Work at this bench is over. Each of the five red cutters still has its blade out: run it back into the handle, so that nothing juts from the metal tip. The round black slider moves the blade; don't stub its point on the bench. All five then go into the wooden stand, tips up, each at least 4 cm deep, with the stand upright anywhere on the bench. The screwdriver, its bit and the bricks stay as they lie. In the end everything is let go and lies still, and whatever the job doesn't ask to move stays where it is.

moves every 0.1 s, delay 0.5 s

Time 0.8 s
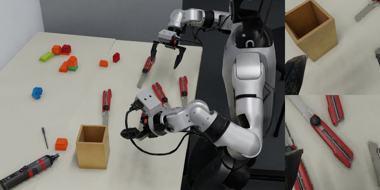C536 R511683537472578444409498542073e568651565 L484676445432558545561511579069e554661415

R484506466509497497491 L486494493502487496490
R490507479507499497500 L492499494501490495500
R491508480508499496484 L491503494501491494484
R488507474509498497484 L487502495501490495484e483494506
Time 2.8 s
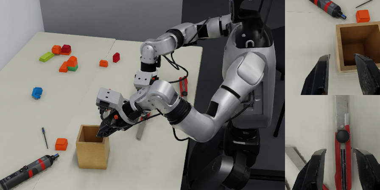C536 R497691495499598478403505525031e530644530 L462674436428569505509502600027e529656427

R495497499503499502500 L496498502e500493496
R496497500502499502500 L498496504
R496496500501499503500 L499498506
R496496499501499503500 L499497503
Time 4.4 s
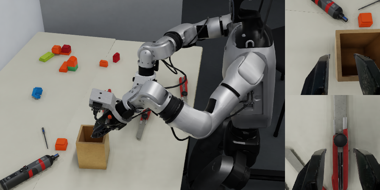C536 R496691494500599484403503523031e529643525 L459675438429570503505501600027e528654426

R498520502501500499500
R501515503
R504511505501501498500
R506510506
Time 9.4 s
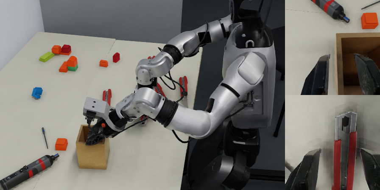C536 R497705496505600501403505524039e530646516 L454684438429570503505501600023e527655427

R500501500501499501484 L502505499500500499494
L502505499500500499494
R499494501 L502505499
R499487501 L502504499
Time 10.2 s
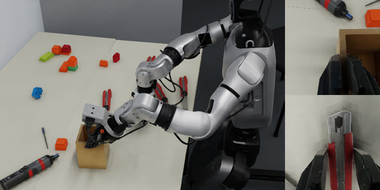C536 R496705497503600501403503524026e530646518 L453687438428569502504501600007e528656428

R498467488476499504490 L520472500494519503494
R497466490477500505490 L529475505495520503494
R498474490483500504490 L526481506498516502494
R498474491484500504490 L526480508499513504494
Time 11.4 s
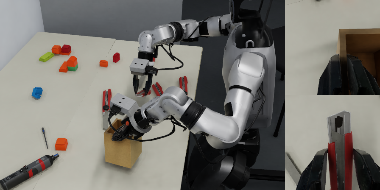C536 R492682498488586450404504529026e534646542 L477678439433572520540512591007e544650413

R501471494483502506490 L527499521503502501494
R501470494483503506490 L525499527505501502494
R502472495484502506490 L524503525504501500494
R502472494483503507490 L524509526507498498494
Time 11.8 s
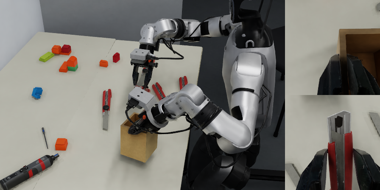C536 R491676497482576437405504532026e536648545 L487678444434571524545512589007e549652411

R503471493482503508490 L523514527510495496494
R503475493485502507490 L518512522509495496494e508504501
R503475493484503508490 L510515511505497498494e508503501
R503475492481504509490 L504520503
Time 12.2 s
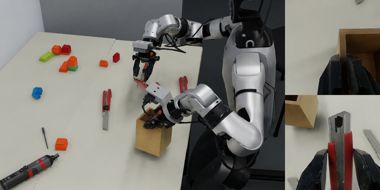C536 R491669495475563426407504535026e539652547 L496678451434570527547511588007e554653411

R503475491479504510490 L499516500
R501475491479505512490 L498509499
R501481494486503509490 L499506498
R502487496492500506490 L500505498
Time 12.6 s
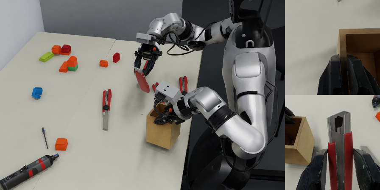C536 R491663494467548419408504540026e543658546 L503683459436570530544502590007e557657412

R502491498497499503490 L500504498
R503494498498498502490 L501503498
R503495498 L501503497499499498519
R503496498 L501503498499499498519
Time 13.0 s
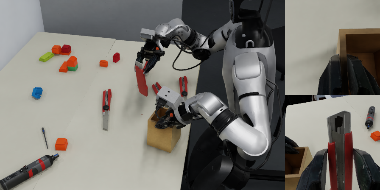C536 R491658491457525413411505545026e546665543 L502687459434569531543501590007e559658413

R502496498 L502503498500499498513
R502497499 L502502500
R501498499 L501486499
L499470499
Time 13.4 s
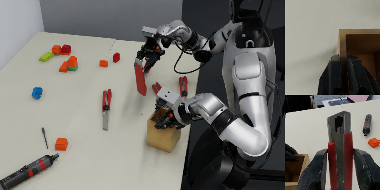C536 R491656491457523413411503545026e547666543 L502687460434569531543501590010e560659413

L500469501
L494478490502500502500
L486486476501501504500e513488494
L481490468499500505500e515494496
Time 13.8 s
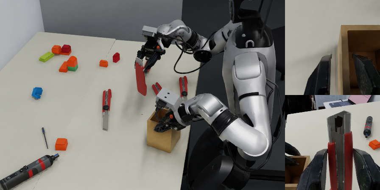C536 R491656490457522412410503544026e547666543 L503687459435570530542501591023e559657412

L477495463497500505500
L476501463499499504500
L476509459498498502500
L478513459498498501500
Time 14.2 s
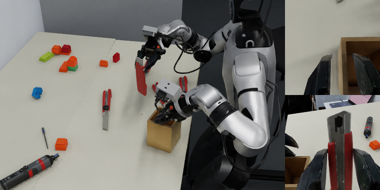C536 R491655490457522412410503544026e547666543 L501679455435569532544500590023e558651409

L480515459498498501500
L483516463
L487511474
L490509479498499500500
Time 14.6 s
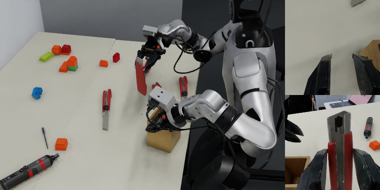C536 R491655490457522412410503544026e547666543 L495680445434567533545501589023e561651409

L493509481
L493508481498499499500
L493506484
L494504486
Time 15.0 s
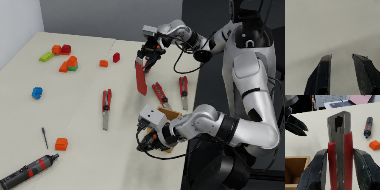C536 R491655490457522412410503544026e547666543 L489686433433568532543501590023e563651409

L494502489499499501500
L494500490
L494500491
L494501490499500501500
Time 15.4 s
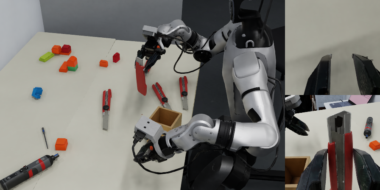C536 R491655490457522412410503544026e547666543 L488690428435570531543500590023e562651409

L494500491
L495498493
L496496496
L496495497
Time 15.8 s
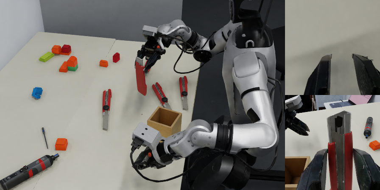C536 R491655490457522412410503544026e547666543 L487692426435570531542499591023e561651409

L496495498
L496495498
L496495498
L497496498
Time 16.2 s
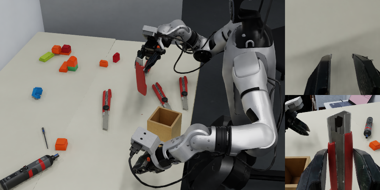C536 R491655490457522412410503544026e547666543 L487693424436570531542498591023e561651409

L498497498
L498497499
L499498499
hold
hold
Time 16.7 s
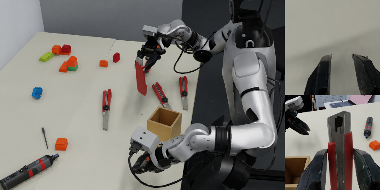C536 R491655490457522412410503544026e547666543 L486692424435570531542499591023e561650409

hold
hold
R509495489498500500490
R518490478496500500490
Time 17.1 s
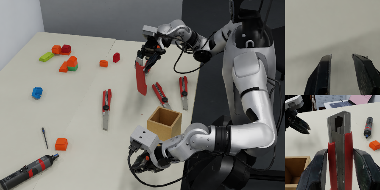C536 R491655490457522412410503544026e547666542 L486692423435569530542500591023e560650409

R525486470495500500490
R517490480497501500490
R517492479497500499490
R518493475497500499490
R523491470496500500490
R520498468
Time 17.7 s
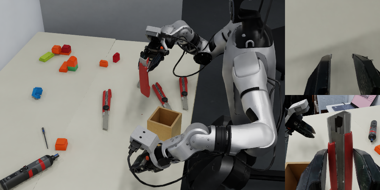C536 R496652483458518411410504543026e547668538 L486692423435569530542500591023e560650409

R519503465
R512505475
R505514484
R500523488502501499490
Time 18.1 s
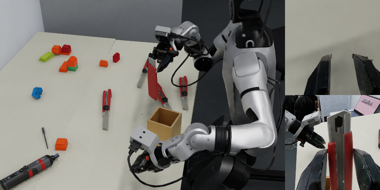C536 R503648473457513410410506544026e546670529 L486692423435569530542500591023e560650409

R497530490501500498490e514509512
R494532493502500498490e513508515
R493533495
R494532494500499498490
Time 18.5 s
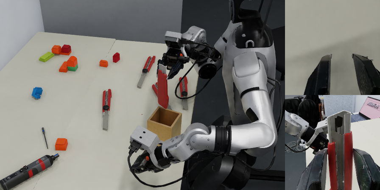C536 R507650465458514410410506543026e548672524 L486692423435569530542500591023e560650409

R494531496
R497527496500499499490
R499522497
R500513497
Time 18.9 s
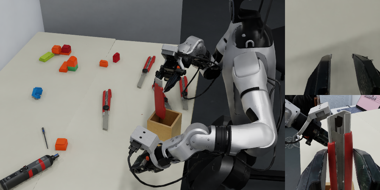C536 R505660463458517411411508544026e551674527 L486692423435569530542500591023e560650409

R501511497500500500490
R501511498
R501511498
R501510498
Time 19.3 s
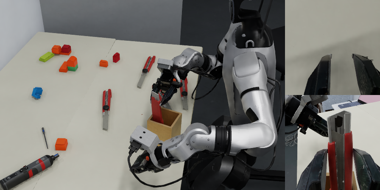C536 R502670463458518411411509544026e555676529 L486692423435569530542500591023e560650409

R501509498500500499490
R501509498
R501509498
R501507498
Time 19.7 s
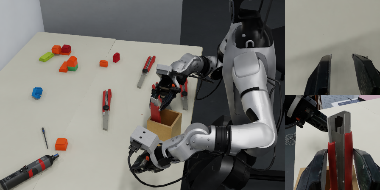C536 R502674463458518411411509544026e556677529 L486692423435569530542500591023e560650409

R502504498
R502502498
R502501499
R502501499
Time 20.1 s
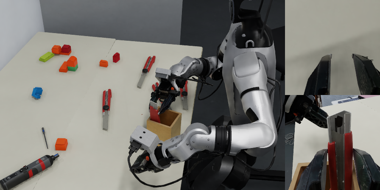C536 R502677463458519411411510544026e557677529 L486692423435569530542500591023e560650409

R502501499
R502500498
R502499498
R501499499
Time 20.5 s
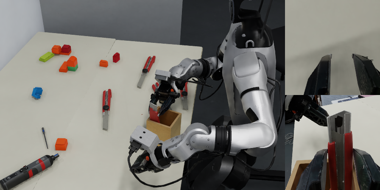C536 R502677463458519411411510544026e557677529 L486692423435569530542500591023e560650409

hold
hold
hold
R500499500500500500514
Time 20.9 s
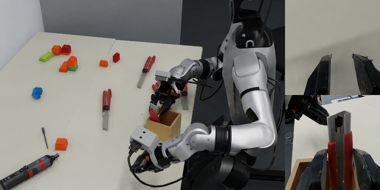C536 R502678462458519411411510544026e558677529 L486692423435569530542500591023e560650409

R500499500500500500512
R500500500500500500508
hold
R502492505
R504482510
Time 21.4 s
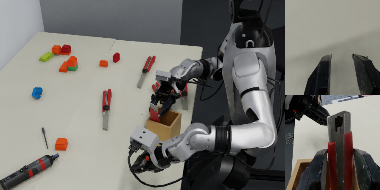C536 R502678462458519411411510544028e558677529 L486692423435569530542500591023e560650409

R510479522
R515481530
R515487527
R513492526506494499500
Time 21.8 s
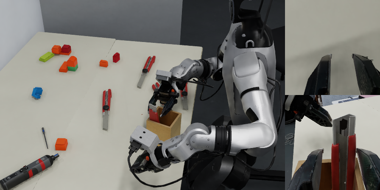C536 R502677462458518411411510544036e558677530 L486692423435569530542500591023e560650409

R510498529513489498500
R505504535518487498500
R503505536517487497500
R498507536518489498500
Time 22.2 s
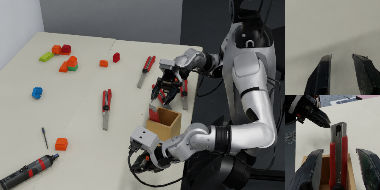C536 R506670472458520412411508544036e558675537 L486692423435569530542500591023e560650409

R494508537518490498500
R493510536519490499500
R492512535520490499500
R492513534520491500500
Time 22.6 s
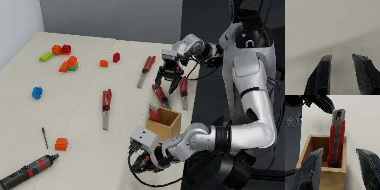C536 R508671484472539412405500531036e555668547 L486692423435569530542500591023e560650409

R492513533521492500500
R494514530521493501500
R495514529522494501500
R497514526522494501495
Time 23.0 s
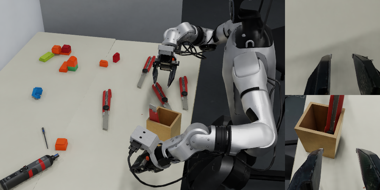C536 R507673494484556419402497517036e551659554 L486692423435569530542500591023e560650409

R498513525522494502495
R500513522522495502500
R502513521523496502500
R503512517523496502500
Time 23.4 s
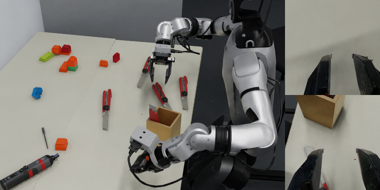C536 R507678503493574434400493504036e548651557 L486692423435569530542500591023e560650409

R504512516524496502500
R504511514523497502500
R503510512521498502500
R500506510515500502500
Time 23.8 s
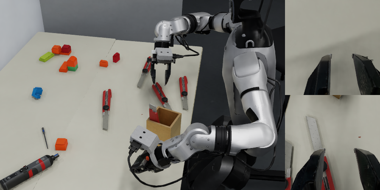C536 R508683509498589455401493491032e545646557 L486692423435569530542500591023e560650409

R499505509514500502500e490485492
R499504508514500502500e488484489
R500505507515500501500
R501507507517500500500
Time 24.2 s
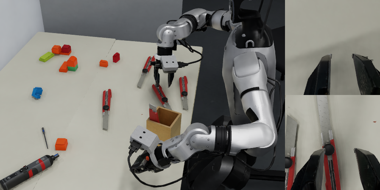C536 R512687513500598482402496480032e541641554 L486692423435569530542500591023e560650409

R499506508520500501500
R495502508515502502500
R493500508508504503500
R492497507502505503500e499493499
